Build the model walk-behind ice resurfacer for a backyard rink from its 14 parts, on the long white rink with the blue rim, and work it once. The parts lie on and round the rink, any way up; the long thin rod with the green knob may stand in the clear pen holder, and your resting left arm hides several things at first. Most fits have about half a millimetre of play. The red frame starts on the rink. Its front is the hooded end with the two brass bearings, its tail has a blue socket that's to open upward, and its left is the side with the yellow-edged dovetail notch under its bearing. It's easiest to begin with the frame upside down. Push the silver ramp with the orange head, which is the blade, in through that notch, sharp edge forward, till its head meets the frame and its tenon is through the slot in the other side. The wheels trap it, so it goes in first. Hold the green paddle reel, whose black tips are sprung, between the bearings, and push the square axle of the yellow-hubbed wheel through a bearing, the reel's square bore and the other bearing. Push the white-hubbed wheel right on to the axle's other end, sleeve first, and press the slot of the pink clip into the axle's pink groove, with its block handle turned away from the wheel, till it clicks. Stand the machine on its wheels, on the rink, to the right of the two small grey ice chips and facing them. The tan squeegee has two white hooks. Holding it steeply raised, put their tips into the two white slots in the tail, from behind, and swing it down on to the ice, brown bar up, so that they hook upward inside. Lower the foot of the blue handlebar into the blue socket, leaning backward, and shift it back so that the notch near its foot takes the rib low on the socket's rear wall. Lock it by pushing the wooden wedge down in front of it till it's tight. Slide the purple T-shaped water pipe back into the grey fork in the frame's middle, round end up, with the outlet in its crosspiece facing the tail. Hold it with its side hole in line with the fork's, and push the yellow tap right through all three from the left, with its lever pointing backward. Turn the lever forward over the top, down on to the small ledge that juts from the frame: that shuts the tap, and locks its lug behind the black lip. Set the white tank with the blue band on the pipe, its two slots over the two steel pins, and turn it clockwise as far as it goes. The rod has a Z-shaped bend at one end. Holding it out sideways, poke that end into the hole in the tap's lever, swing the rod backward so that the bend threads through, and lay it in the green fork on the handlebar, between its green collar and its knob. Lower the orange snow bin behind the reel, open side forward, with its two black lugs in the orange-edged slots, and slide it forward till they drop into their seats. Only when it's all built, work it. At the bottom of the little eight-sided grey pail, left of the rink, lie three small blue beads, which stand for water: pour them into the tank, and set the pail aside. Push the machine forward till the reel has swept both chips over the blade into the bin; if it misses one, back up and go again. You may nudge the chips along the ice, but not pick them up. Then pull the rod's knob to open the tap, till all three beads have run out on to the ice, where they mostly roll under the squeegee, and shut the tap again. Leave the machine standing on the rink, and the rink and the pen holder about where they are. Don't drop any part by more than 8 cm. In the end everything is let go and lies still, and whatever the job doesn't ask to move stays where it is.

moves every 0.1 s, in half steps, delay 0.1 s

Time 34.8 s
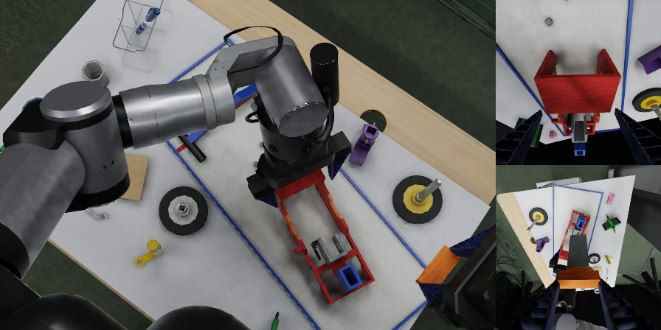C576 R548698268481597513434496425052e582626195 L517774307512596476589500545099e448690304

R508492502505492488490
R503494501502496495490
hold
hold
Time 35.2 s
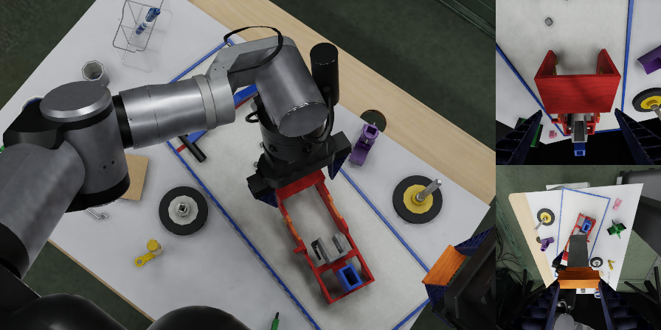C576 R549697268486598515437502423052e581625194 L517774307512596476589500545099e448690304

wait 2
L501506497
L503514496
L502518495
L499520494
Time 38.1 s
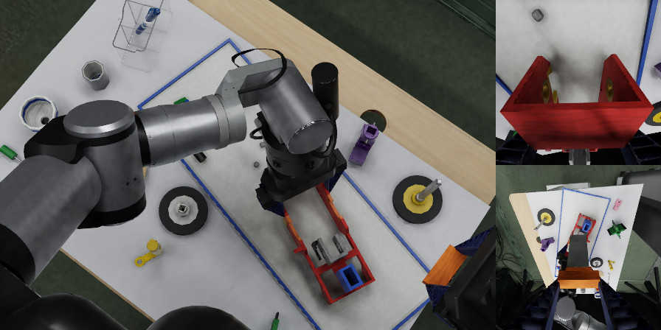C576 R549697269486598515437502423052e581625195 L517784304511596476589501545082e453692299

R468506555498500508490 L500432487493494499490
R468506555498502508490 L496456475487492500490
R466508559496500509490 L491474466480486501490
R471508552495500507490 L487484471481484503490
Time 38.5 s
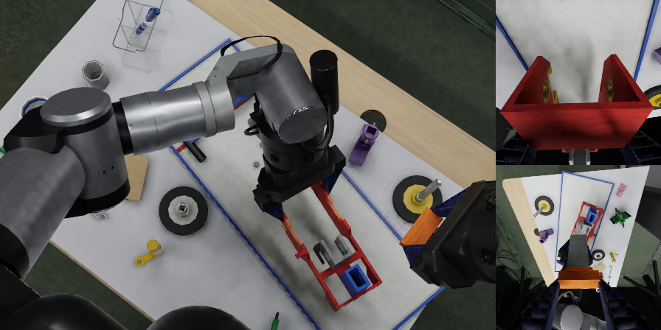C576 R542698281481597513437498422052e579627207 L516774300512594468586506551082e447692302

R476524544497502506490e482506551 L492482472480484501490
R473542544497502506490e481512549 L493482470476482502490
R482536530 L494488480482486500490
R492514511 L494488485481484503490
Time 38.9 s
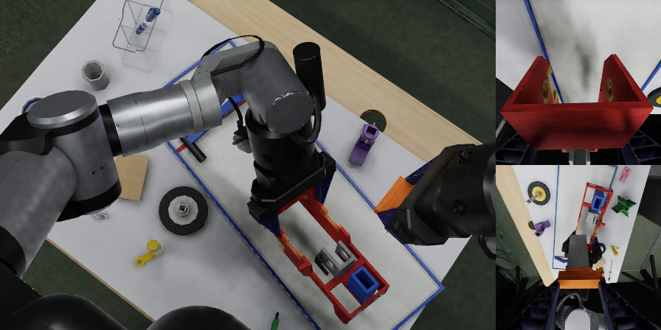C576 R537703290477597511437494423052e576629218 L514771294515589456579516559082e444694302

R501504502 L496482480473480505490
R500504500 L500480482471478504490
R499504498 L502480483471476504490
R497504499 L504480486469476505490
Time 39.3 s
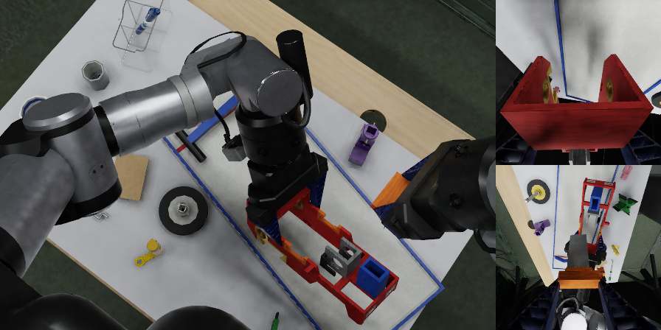C576 R537704291477597511437493423052e575629219 L514767291520580443569530566082e443694302

R497504499 L504482486468476504490
R499504498 L509480491471476504490
R499504498 L509480491471476504490
R497504499 L509480491471476504490
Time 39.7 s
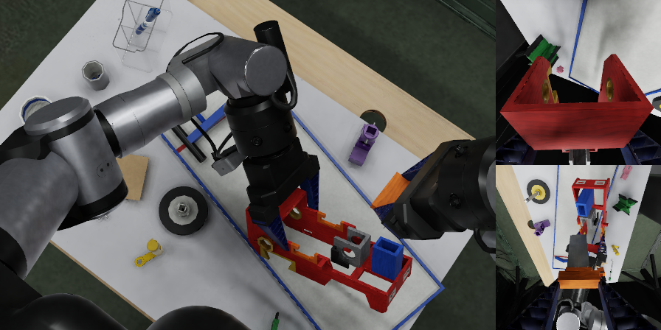C576 R537704291477597511437493423052e575629219 L515763288528567431556547568082e444695301

R497504499e496490500 L508480494471476504490
R499504498e497488499 L510480493471478504490
L510480493471478504490
L511478494470476503490
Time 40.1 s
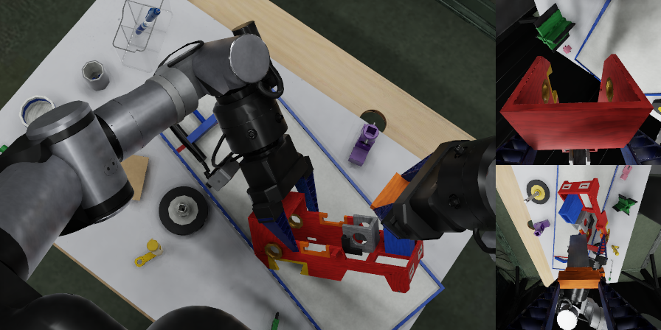C576 R537704291477597511437493423052e575628219 L517759287539552424543563565082e445696300

L511478494470476503490
L508480494469476505490
L510480493469478505490
L511480494470478503490
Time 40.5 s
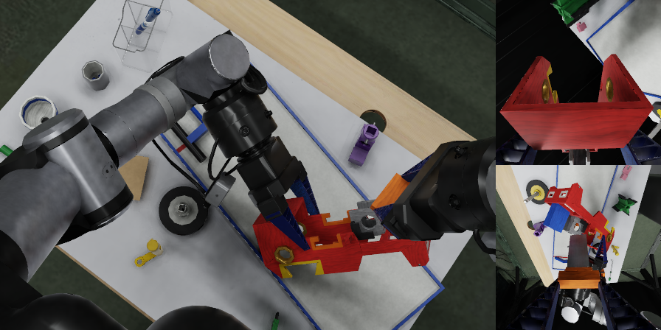C576 R536705291477597511436493423052e575628219 L519755286551537422530578556082e444698298

L511478494470476503490
L510480497471476504490
L512478496471478502490
L515476499471478502490
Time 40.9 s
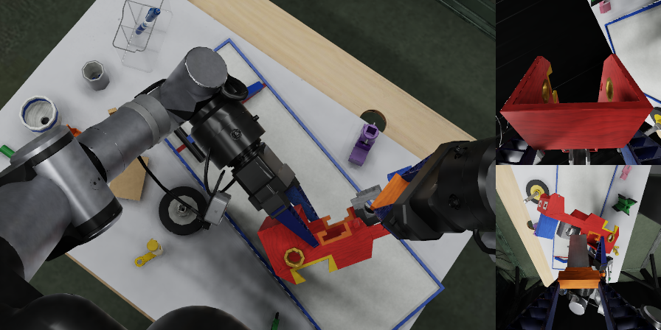C576 R536705291477597511437493423052e575628219 L521752285563522425518589541082e439702294

L514478501472478503490
L516478505471476502490
L519476506471476502490
L521478509470478503490e473514478
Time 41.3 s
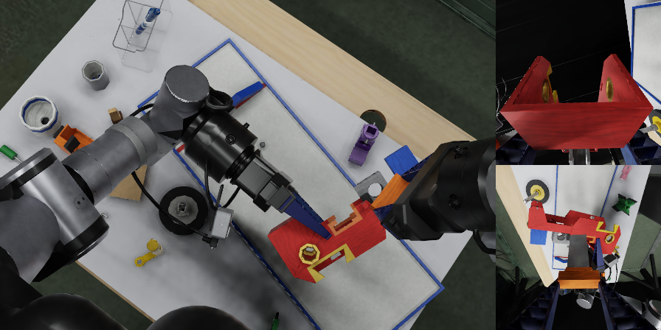C576 R536705291477597511437493423052e575628219 L524748285575509434509597524082e434707288

L523476513471478502490e476512481
L522484516473480505490
L525480516476480502490
L522482516484486500490
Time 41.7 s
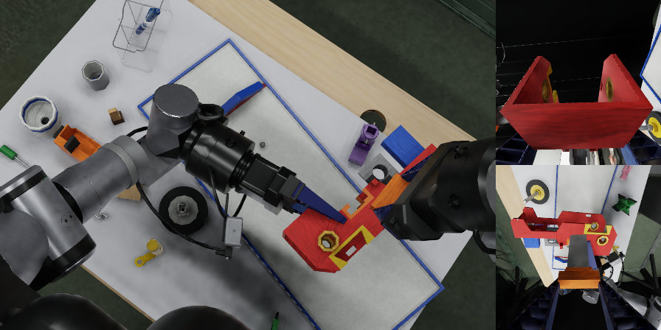C576 R536705291477597511437493423052e575628219 L529744289585499447504600504082e430710284

L516486512488490499490
L515486515489492501490
Re496490500 L513488511491494500490
Re496490500 L510488510493494499490
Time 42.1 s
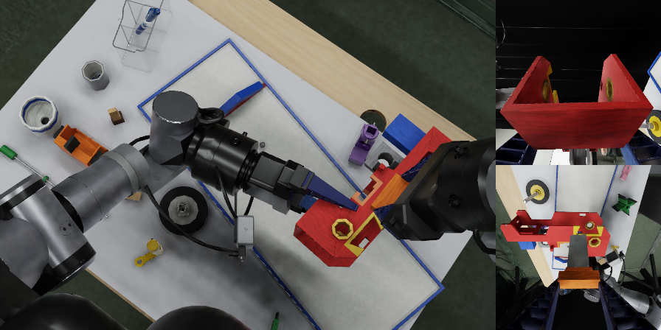C576 R536705291476597511437493423052e575628219 L532743291588496453502600495082e430711282

L509490509493494499490
L509490509495494498490e495498507
L511490508495496498490e496496509
L506494503496498500490
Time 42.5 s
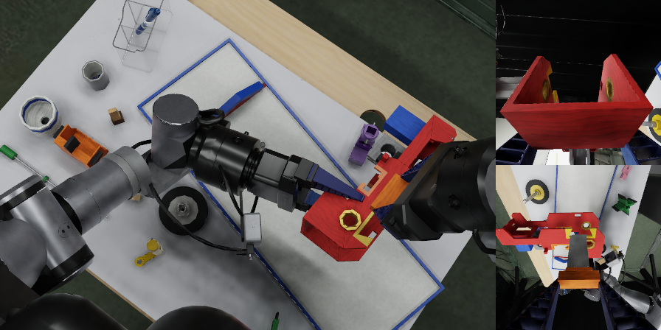C576 R536705291476597511437493423052e574627219 L534741294590494458502599490082e430711281

L505494504
L503494501
L502494499
L503494501
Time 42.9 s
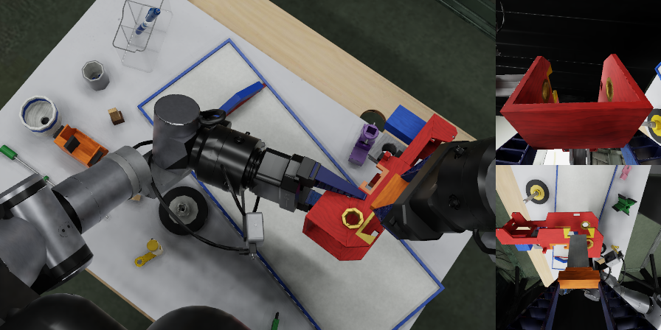C576 R536705291476597511437493423052e574627219 L535741294591493459502599488082e430711282

L503494501
L500494500
L500494500
L500494500
L501494502
L501494502
L501494502
L501494502
L501494502
L500496500
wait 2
R500512500
R500522500
R502544495
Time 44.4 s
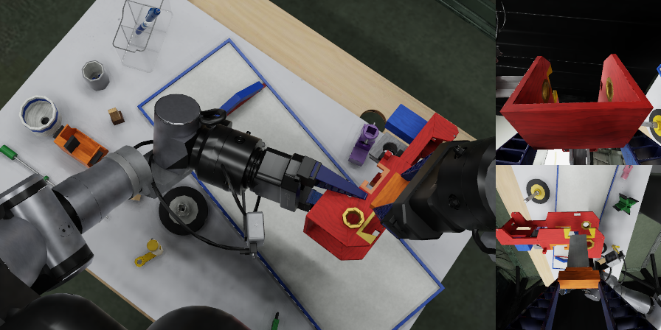C576 R537706291477597511436493423052e575627219 L535741294591493459503599488082e430711282

R500558491
R500558487
R500554487 L502494499
R503554485493498499490 L505484497
